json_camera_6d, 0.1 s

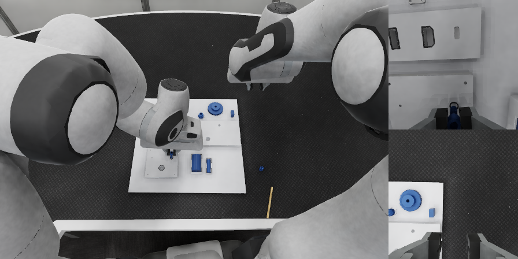R 206 -142 829, 0 52 86, 100 1 0, 25. L -77 77 843, -9 68 72, 100 6 7, 11. Camera 809, 0 -51 -86
{"right": {"position": [0.206, -0.142, 0.829], "rotation": [0.008, -0.857, 0.516, 1.000, 0.007, -0.004], "gripper": 0.025}, "left": {"position": [-0.077, 0.077, 0.843], "rotation": [-0.004, -0.728, 0.686, 0.996, 0.058, 0.068], "gripper": 0.011}}

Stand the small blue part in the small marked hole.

{"right": {"position": [0.206, -0.142, 0.828], "rotation": [0.009, -0.856, 0.517, 1.000, 0.008, -0.006], "gripper": 0.026}, "left": {"position": [-0.078, 0.080, 0.842], "rotation": [-0.003, -0.725, 0.688, 0.996, 0.060, 0.068], "gripper": 0.000}}
